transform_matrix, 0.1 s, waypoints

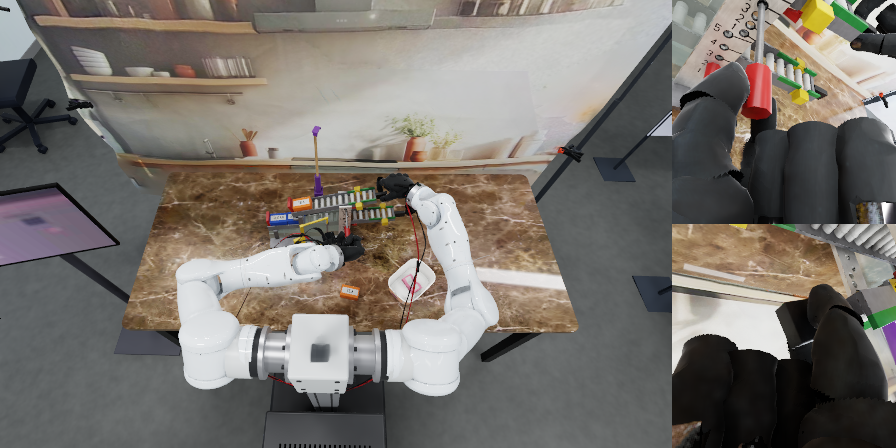R 597 -169 233, -6 79 -60, -100 -8 -1, 9, tips 17 -133 202, 20 -152 185, -24 -127 100, -12 -128 91, 9 -120 81. L 456 -58 184, 89 16 -42, 6 -96 -26, 15, tips -17 130 201, -10 147 189, -28 125 101, -16 123 93, 2 118 87. Camera -164 -33 1264, 53 1 -85, 3 -100 0
right matrix: 0.052 -0.997 -0.056 0.597 -0.603 -0.076 0.794 -0.169 -0.796 -0.007 -0.605 0.233; gripper: 0.009; thumb: 0.017 -0.133 0.202; index: 0.020 -0.152 0.185; middle: -0.024 -0.127 0.100; ring: -0.012 -0.128 0.091; little: 0.009 -0.120 0.081
left matrix: 0.443 0.056 0.895 0.456 -0.208 -0.964 0.164 -0.058 0.872 -0.258 -0.415 0.184; gripper: 0.015; thumb: -0.017 0.130 0.201; index: -0.010 0.147 0.189; middle: -0.028 0.125 0.101; ring: -0.016 0.123 0.093; little: 0.002 0.118 0.087

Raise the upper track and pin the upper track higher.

right matrix: 0.053 -0.997 -0.059 0.596 -0.606 -0.078 0.792 -0.169 -0.794 -0.006 -0.608 0.233; gripper: 0.000; index: 0.020 -0.152 0.184
left matrix: 0.440 0.054 0.897 0.460 -0.208 -0.965 0.160 -0.060 0.874 -0.257 -0.413 0.186; gripper: 0.000; little: 0.002 0.118 0.086
